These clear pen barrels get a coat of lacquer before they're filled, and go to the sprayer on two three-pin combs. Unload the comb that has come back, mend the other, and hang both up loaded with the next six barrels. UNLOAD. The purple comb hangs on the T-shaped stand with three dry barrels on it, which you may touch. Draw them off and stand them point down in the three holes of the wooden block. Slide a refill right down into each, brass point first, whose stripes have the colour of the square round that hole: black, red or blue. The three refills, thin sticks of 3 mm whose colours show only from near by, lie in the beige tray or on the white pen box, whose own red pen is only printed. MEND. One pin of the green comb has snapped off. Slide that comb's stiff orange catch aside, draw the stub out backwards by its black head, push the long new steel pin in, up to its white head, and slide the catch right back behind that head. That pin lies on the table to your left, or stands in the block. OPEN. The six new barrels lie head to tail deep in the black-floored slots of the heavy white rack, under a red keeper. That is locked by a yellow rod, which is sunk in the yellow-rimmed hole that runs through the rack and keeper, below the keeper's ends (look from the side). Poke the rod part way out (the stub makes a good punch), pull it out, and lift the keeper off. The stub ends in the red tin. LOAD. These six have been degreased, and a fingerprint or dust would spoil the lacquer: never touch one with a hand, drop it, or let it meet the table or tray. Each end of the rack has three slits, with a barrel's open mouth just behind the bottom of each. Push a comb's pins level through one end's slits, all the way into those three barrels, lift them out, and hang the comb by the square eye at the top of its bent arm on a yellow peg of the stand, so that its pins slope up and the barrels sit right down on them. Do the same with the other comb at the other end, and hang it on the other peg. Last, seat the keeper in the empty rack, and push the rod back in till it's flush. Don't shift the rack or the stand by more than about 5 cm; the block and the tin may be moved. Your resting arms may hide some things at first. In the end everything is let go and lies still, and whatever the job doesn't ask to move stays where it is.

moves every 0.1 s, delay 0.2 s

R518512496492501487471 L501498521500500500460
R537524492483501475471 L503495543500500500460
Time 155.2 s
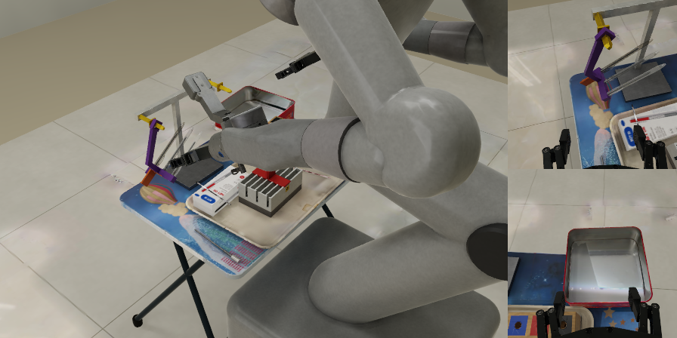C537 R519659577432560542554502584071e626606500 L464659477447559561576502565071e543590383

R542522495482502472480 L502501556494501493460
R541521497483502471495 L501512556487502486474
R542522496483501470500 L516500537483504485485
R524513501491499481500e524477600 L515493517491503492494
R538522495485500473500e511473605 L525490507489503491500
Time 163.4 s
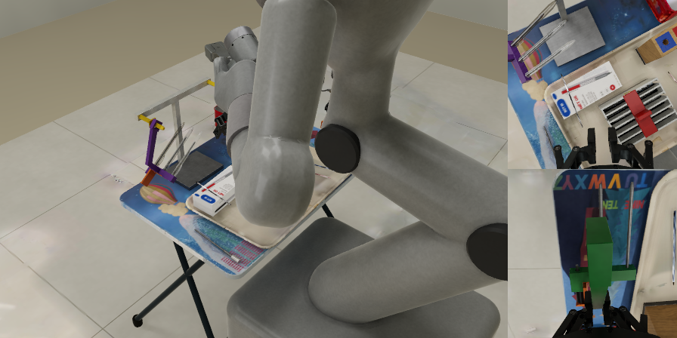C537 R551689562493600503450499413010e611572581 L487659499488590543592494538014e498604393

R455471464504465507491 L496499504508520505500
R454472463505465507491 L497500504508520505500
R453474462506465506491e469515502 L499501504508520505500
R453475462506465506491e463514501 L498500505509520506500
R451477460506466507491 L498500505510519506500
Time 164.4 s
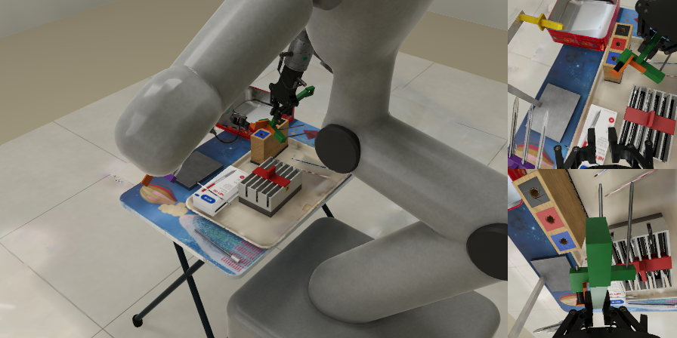C537 R508665525469595501564522427010e576575583 L486657506514568572594514469014e472580387

R468485490510480505491 L497501506513515508500
R488494499504494502491 L498500506514514508500
R499500502e491488499 L498501503507508505500
Re492488499 L499502501
R497498503
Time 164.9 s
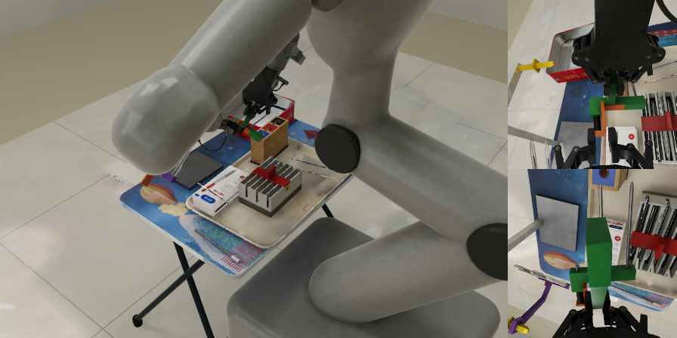C537 R496660519463593501581533451010e555564580 L485657509525554580581534452014e471580388

R498499502
R498499502
R498499501
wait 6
L504505507
L507510513501500499500
L509510516
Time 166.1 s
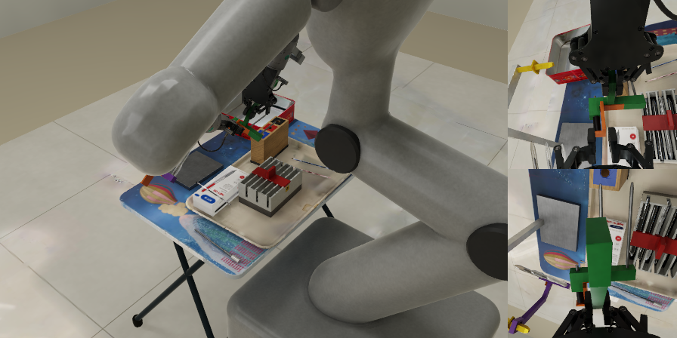C537 R495660520463593502581534452010e553562580 L485658510525555580581534452014e471582389

L507509514
L505507513
L504507511
L502504507
L501501502
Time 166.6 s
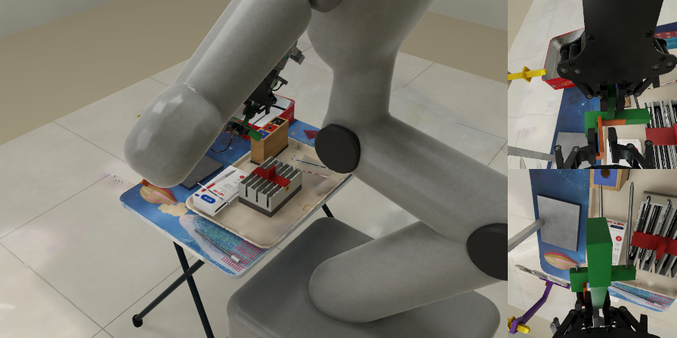C537 R495660520463593502581534452010e553562580 L489662517525554581581534452014e472589393

L500500500500499500486
L500500500500499500486
L501500500500500500493
hold
hold
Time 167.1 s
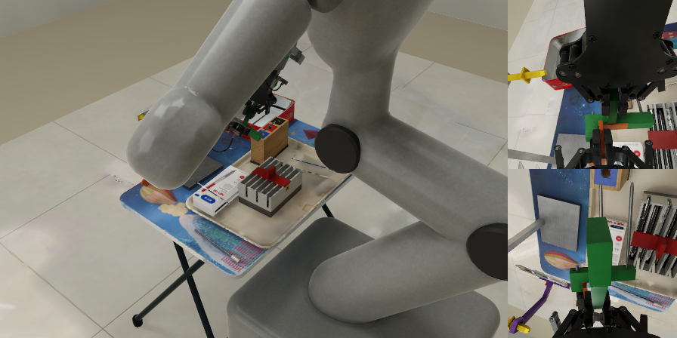C537 R495660520463593502581534452010e553562580 L489662517525554581581534452004e473590394

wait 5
L507502496
L514505492
L517506490
L517506490
L511504493
L505501497
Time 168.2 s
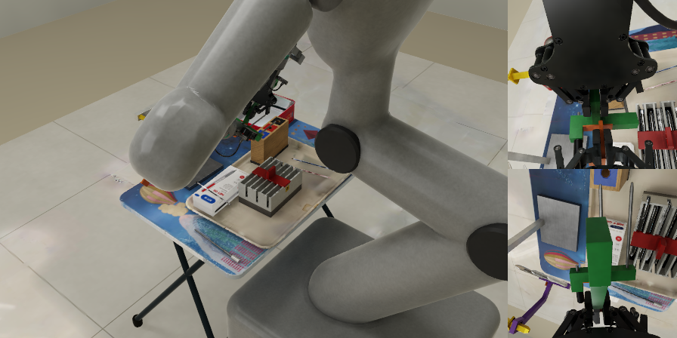C537 R495660520463593502581534452010e553562580 L494665514525554581581534452004e474590393

L501500499500500499514
L501500499500500499509
L501500499500500500506
hold
hold
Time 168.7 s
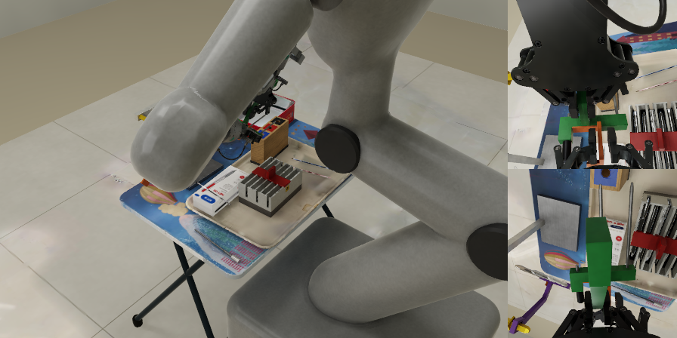C537 R495660520463593502581534452010e553562580 L495665514525554581581533452013e474589392

hold
L497494495
L495487490
L489487494485499497500
L485490499469497494500
L481485508466497495507
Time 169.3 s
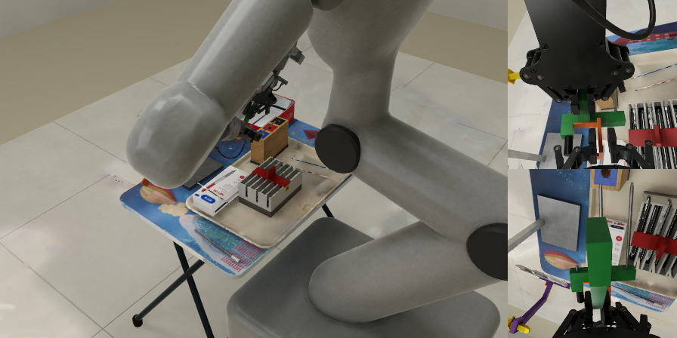C537 R495660520463593502581534452010e553562580 L494663510526561575582526450013e472588395

L481485513467498495507
L481487517466498494506
L480490519465497494500
L480493520465497495500
L479495519465497496500
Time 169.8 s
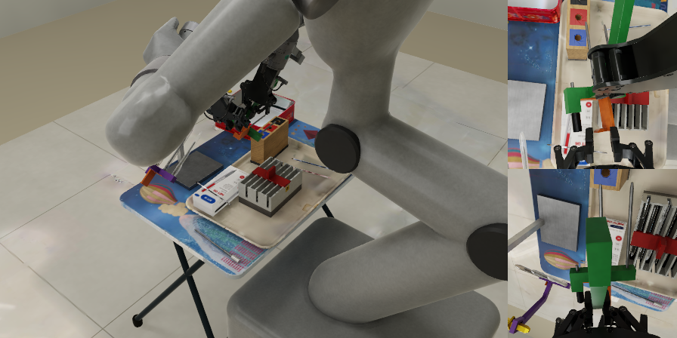C537 R495660520463593502581534452010e553562580 L487660511534591522585479452019e460589417

L484496514480499499500
L483497507494500504500
L497499500
L499499501
L498499502
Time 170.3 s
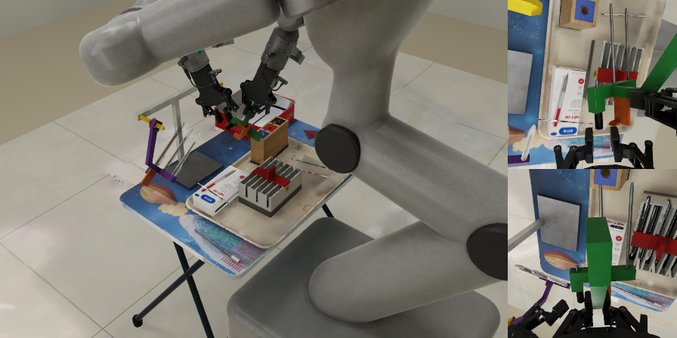C537 R495660520463593502581534452010e553562580 L482660516538592493585463463019e451580445

L499499502
L499499502
L499499502
L499499501
L499499501
L499499502
L499499502
L499499501
L503507502
L507515502501500501500
L509516501
L507512500
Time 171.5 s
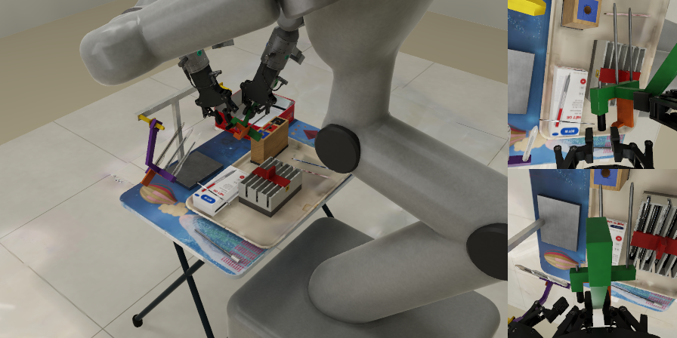C537 R495660520463593502581534452010e553562580 L483663516536593494586464463019e451580445

L503506501
L501502501e499497502
L499500501500500500489e498496502
L497499501500500501489
L499499502500500500493
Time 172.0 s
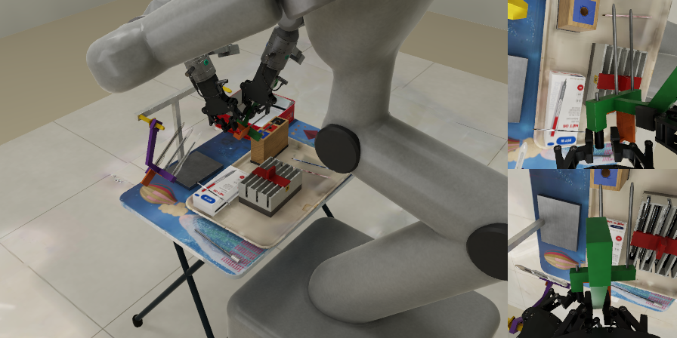C537 R495660520463593502581534452010e553562580 L485666516537593493585464463016e453583446

L500498502
L500498502
L500498502
L499498498
L497497495
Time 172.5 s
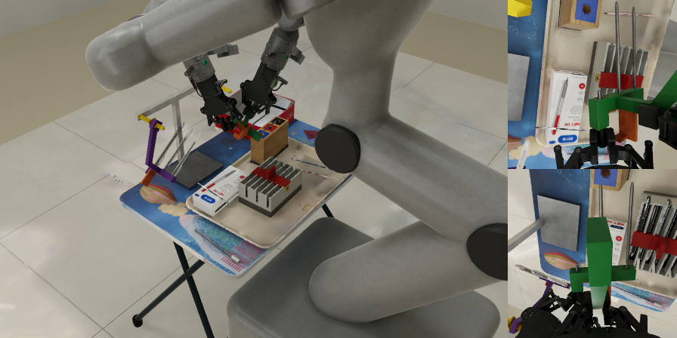C537 R495660520463593502581534452010e553562580 L485666516536593493586464463010e452582445

L495497491
L495496489
L497497493
L499498498
hold
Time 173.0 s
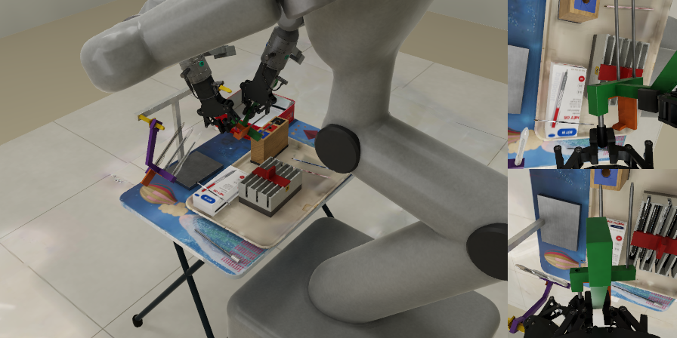C537 R495660520463593502581534452010e553562580 L483665512536593493586464463010e451581442

hold
L497498495
L494497489
L490497482500500500490
Re491487498 L488496478500500500490
Re489484497 L489497480500500501491
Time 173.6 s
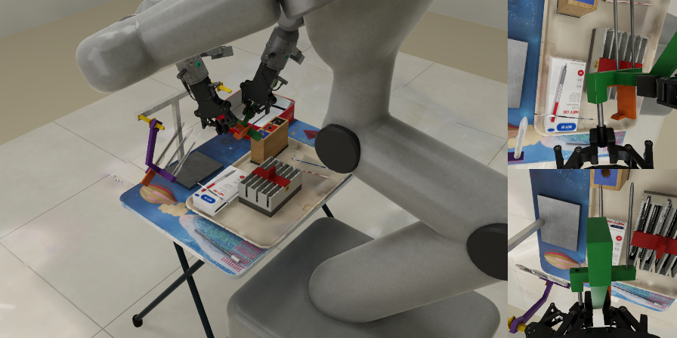C537 R495660520463593502581534452010e553562580 L481664508537593493585463463010e450579438

R499499501 L491498485500500501491
R518510514495513498491 L513483492500500500491e496491491
R537521526490527495491 L532468496e488468502
R549527532488534493491e554518518 L548488492499497501491
R547524529488534494491e553512513 L551513483497493504491e497491507
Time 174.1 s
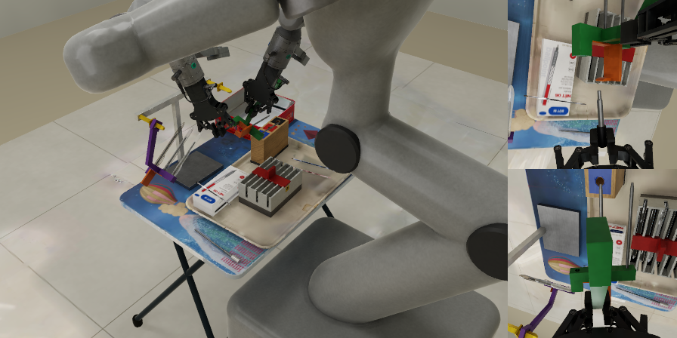C537 R501663526466594504571528436010e559561582 L485657502539592494585462463009e449576432

R548523532490534494491 L561532474490480503491
R549524532490534493491 L567541471486469503491
R547523531491534494491 L573551466481459502491e517540501
R546523534492535494491 L580558459476452502491e522545503
R547524533493536494491 L577563452475448503491e528550495
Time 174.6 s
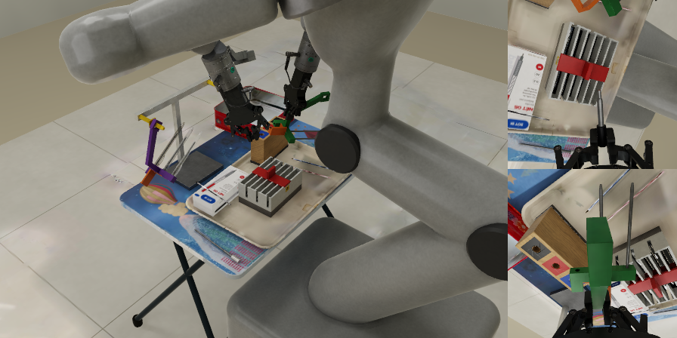C537 R524675542478597503521508403010e585566587 L504665500538592500592462486010e450578432

R546524534495536494491 L573564448476449503491e535554485
R547525533496535494491 L559551458494458500491e535542460
R546526534496535494491e534502492 L541534479514468500491
R543532531497535494491e525507491 L523527491522471499491
R540537528498536494491 L520529494522473497491
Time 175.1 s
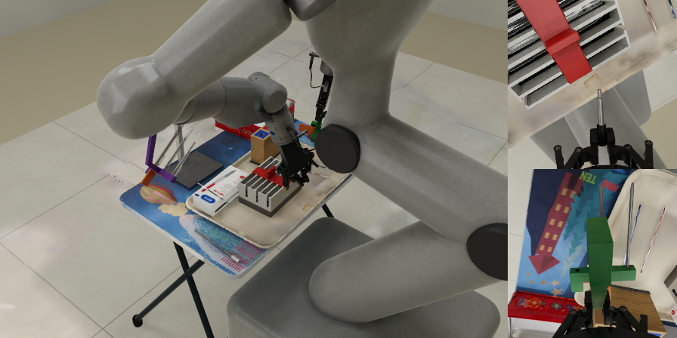C537 R547687559490599503459499409010e603567586 L530689489530593521575463555010e463595423

R524529514499520496491 L505530500522474496491
R509519504500505499491 L495528506523474495491
R498514497 L492518502513485498491e525511484
R500514498 L500509495502496499491e512505492
R500509497
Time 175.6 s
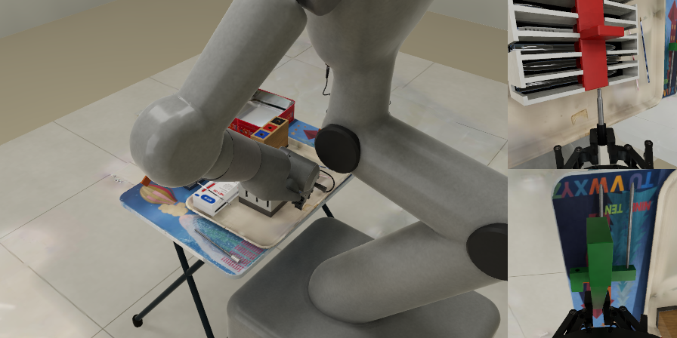C537 R557699567496600504433500426010e607570583 L532701492517574565547436561010e475602407

R501504497 L500502498
R501502497499500500517 L500502498
R501501497499500500517 L500502498
R501501497500500500514
R501501498
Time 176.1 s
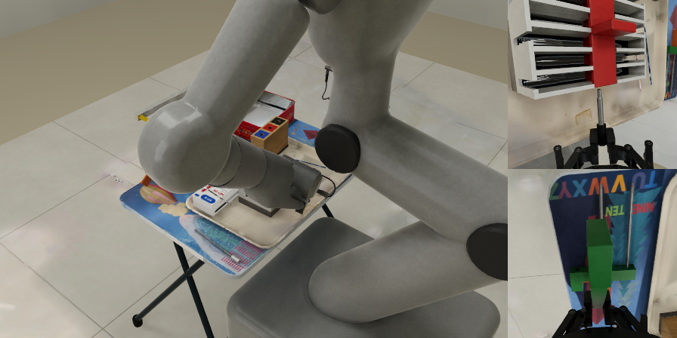C537 R557701567496600504433500426022e606572583 L531700492517574565546435561010e478602405

R501501497
R501501497
R501501497
R501501497
R501501497
R501501496
R501500497
R500500498
hold
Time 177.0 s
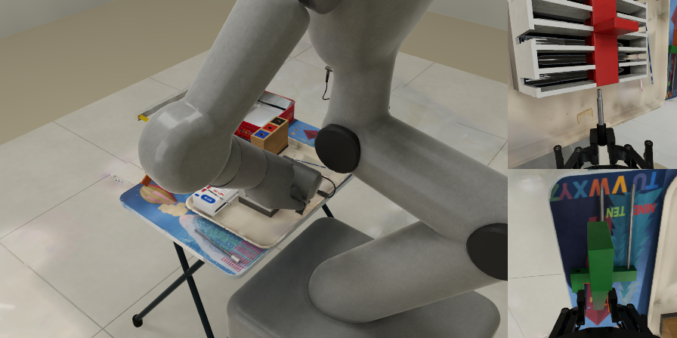C537 R557702567496600504433500426025e606572583 L532701492517574565546435561010e478602405

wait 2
R498492501 L499500501
R496484503 L498500501
R493480507 L495500503
R491479508 L493500505
R484466504498499502500 L487500510
R477453500496498503500 L484500512
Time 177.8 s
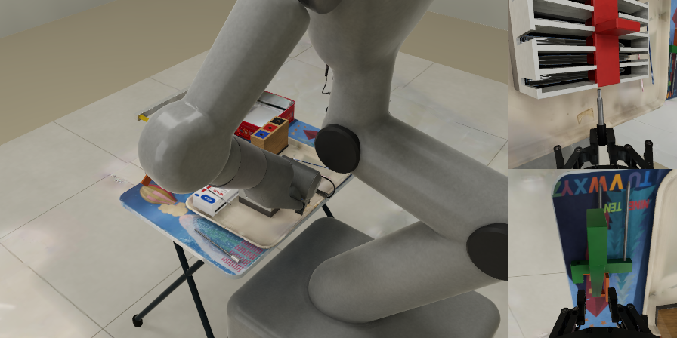C537 R556695567496600504433500426025e608568584 L531701493517574565546436561010e477602406

R461460487491498508500 L480499515
R450473473485498513500 L477499516
R448481464482497514500 L487499509
R449484464482497514500 L494499504
R450486464482498514500e489516499 L498500501
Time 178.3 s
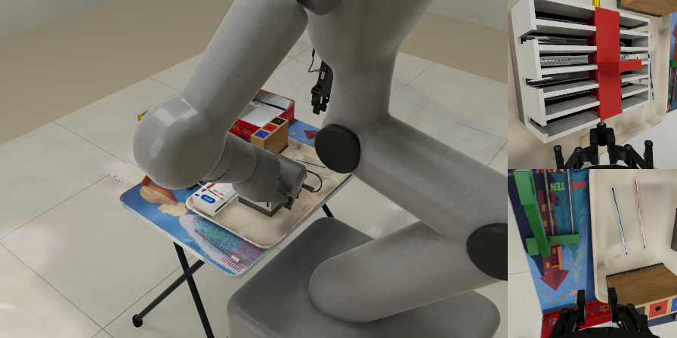C537 R538679556482597482438475426025e609565584 L524701498517574565546436561010e475602407

R451487463482498514500e487520498 L498500501
R453487460482498513500
R453485460482497513500
R453483460481498514500
R455484460481499513500
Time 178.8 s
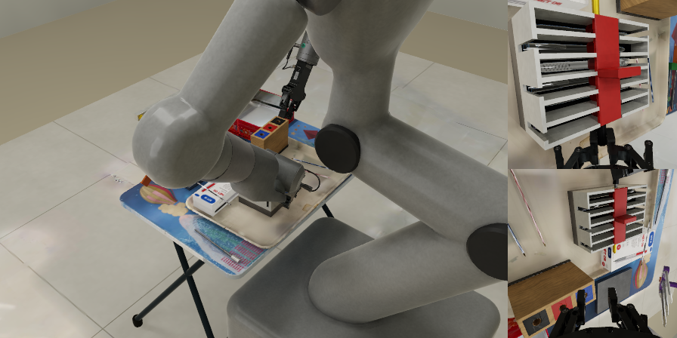C537 R513671536461578451452437438025e602572584 L524701498517574565546435561010e475602407

R474492477489499507500
R491498494497499502500e497509496
R499500502e503504498
hold
hold
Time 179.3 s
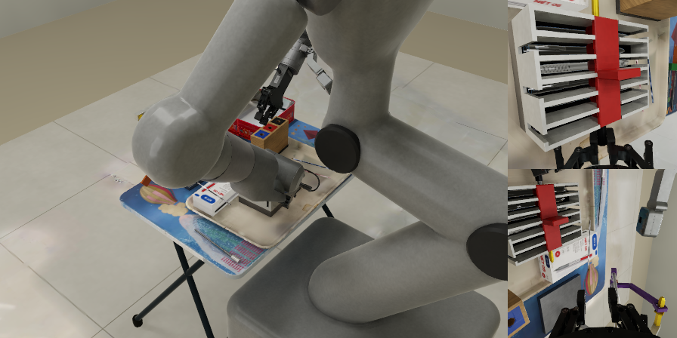C537 R502667526454564438462423449025e596578583 L524701498517574565546435561010e475602407

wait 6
L514500490
L529500480
L532500479
L523499486
L505475501
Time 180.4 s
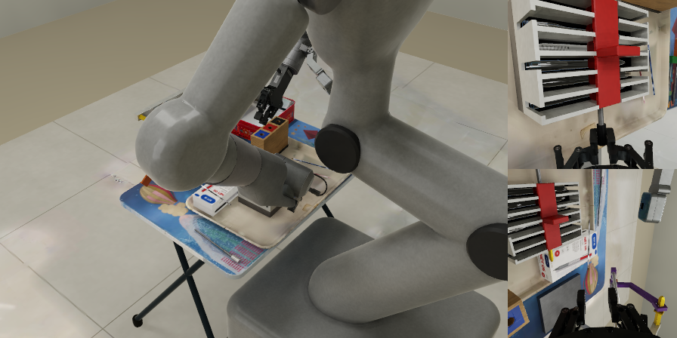C537 R502667526454564438462423449025e596578583 L530701492516574565546436561010e476601406

L496452510
L479449526e485482490
L470457536e487486496
L462465542
L460468543
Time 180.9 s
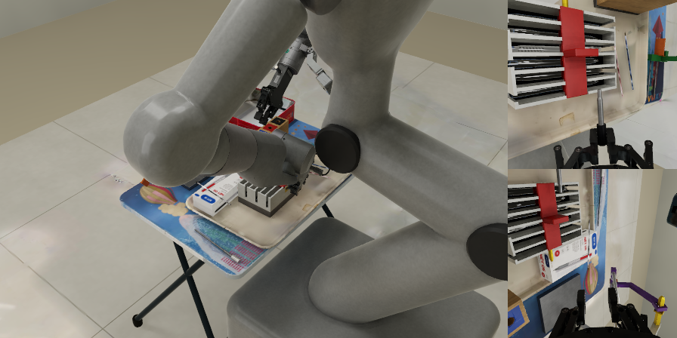C537 R502667526454564438462423449025e596578583 L525685499517575564546436562010e472596403

L455473542
L452477540
L469487525e496499505
L489494511e502503500
L504499500
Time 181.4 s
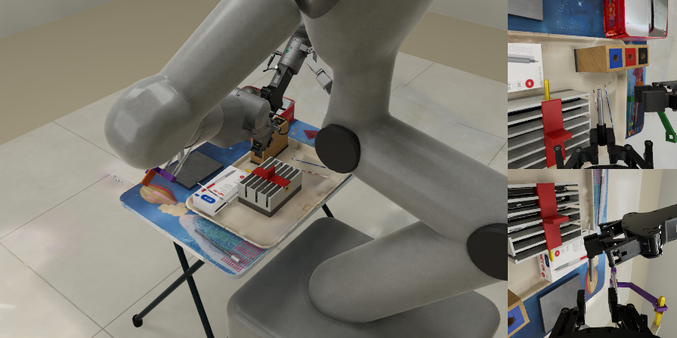C537 R502667526454564438462423449025e596578583 L504674517516574565546436561010e466593407

L504499500
L503499500
L504499500
L504499500
L504499500
L503499500
L503499500
L503499500
L503499501
L502499501
L502499501
L502499500
L502499500
L502499500
L502499500
L502499500
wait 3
R492510493500500500493
R484519486500500500493
R485519481500499499494
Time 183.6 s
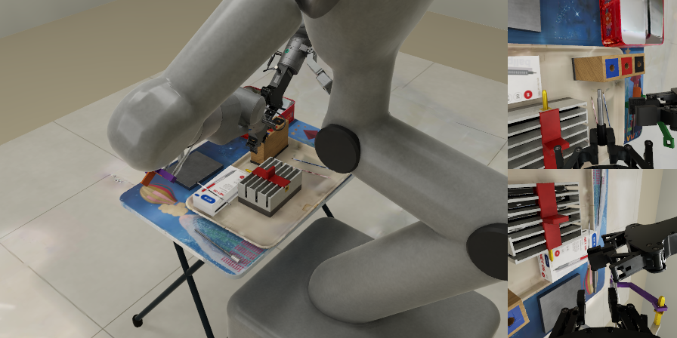C537 R501669526454564439461423449023e594580582 L505674517517574565546436561010e466593407

R491516484
R496508490499499500481
R500503495499499500482
R501502498500500500491
R501501498500500499495
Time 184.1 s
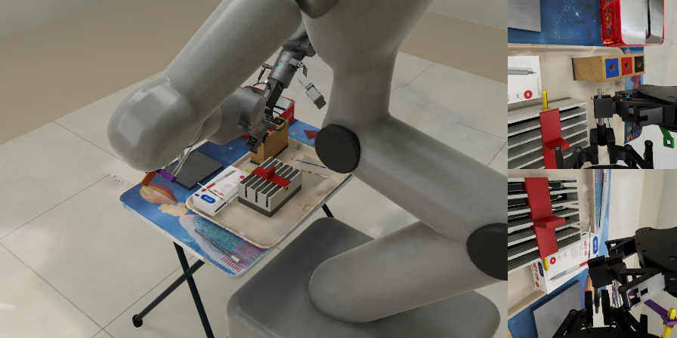C537 R496674521454564438462423449005e589584580 L505674517517574565546436561010e466593407

R501501498500500499495
R501501499500499500495
hold
hold
R501501499
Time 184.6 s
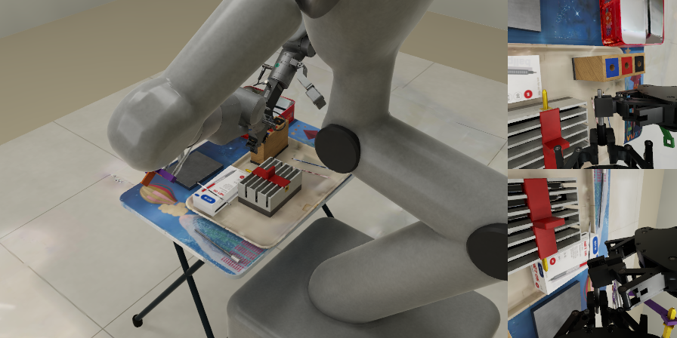C537 R496674520454564438461423449005e589584580 L505674517517574565546436561010e466593407

R501501499
R501501499
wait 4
L500500501500501501514
L500499501500501501511
L499499501500500501509
R498498500
R498499500
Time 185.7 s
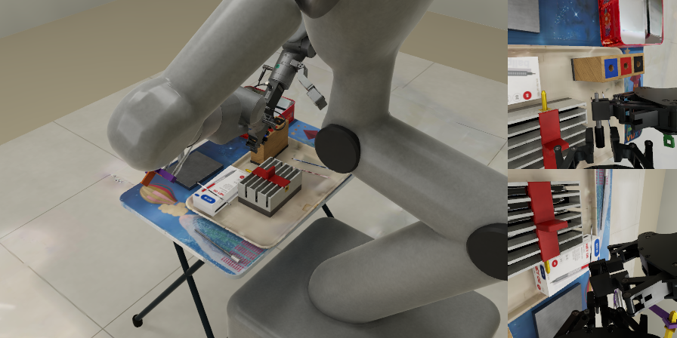C537 R497675520455564438461423449005e588585580 L505673517517574565547436561019e466593406

R498499500
R498499500 L499492491
R498499500 L497483484
R493508525507502496495 L487493474496502502500
R488517550515503492495 L480506468492504504500
R483518565519504492495 L475517467490504505500
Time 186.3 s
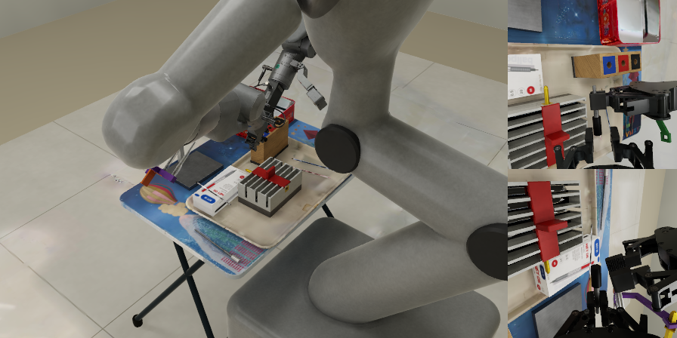C537 R497677523457568440459426446005e587584580 L503670511517575564548437561019e465589403

R484517564518503493495 L476521469490504505500
R488517564518503492495 L475525471489505505500
R491518565519503491495 L475526472489505505500
R496518564518503491495 L475528473489505505500e502501498
R501519563518503491495 L476529473489505505500e503503499
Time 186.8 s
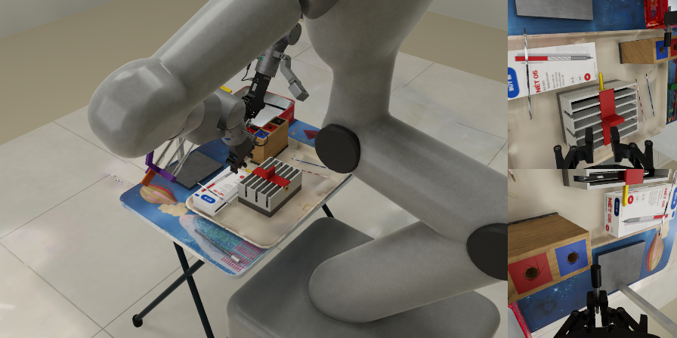C537 R491688556467589469445455429005e579582581 L492680497515587548558453566019e463584400

R513521561518504491495e491505495 L479532477490504504500
R521522558518503491495e496507495 L482534480490505504500
R533527547517504490495 L489521489494503503500
R538530539518504490495 L496507497
R527527519510502494495
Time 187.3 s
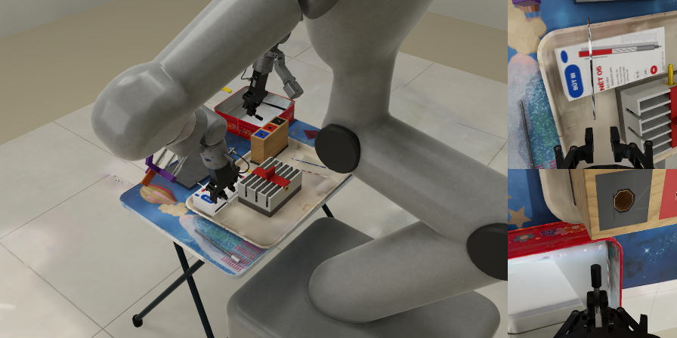C537 R499699586481598502436490424005e573584579 L483694486512594532567469568019e463585402

R510520504
R500515499
R501515500
R502510500
R502504500
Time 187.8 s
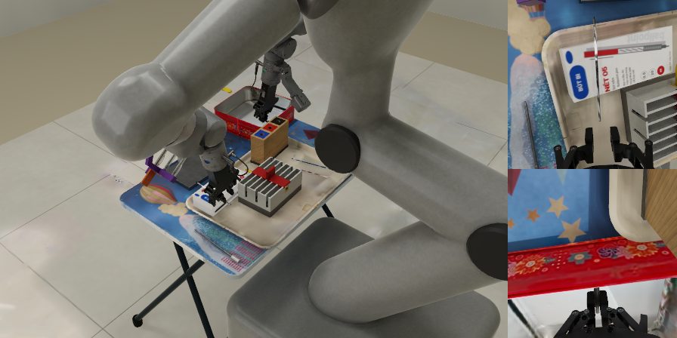C537 R505709591486598511435499424005e572587576 L483694486512594532567469568019e463586402

R501501500500500500517
R500500500500500500517
R500500500500500500514
hold
hold
